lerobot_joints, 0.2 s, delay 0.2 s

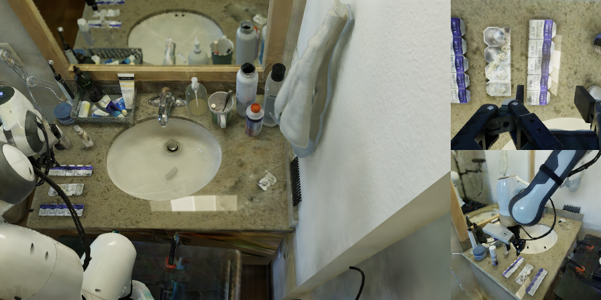R joints 71 16 -35 -133 15 146 109, 426 299 119, 0 1 -100, 100 6 0, 58. Camera -65 -288 1186, 46 4 -89, 7 -100 -1
{"j1.pos": 70.9, "j2.pos": 16.3, "j3.pos": -34.9, "j4.pos": -133.5, "j5.pos": 15.4, "j6.pos": 146.3, "j7.pos": 109.5, "grip.pos": 66}

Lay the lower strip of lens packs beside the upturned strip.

{"done": true}
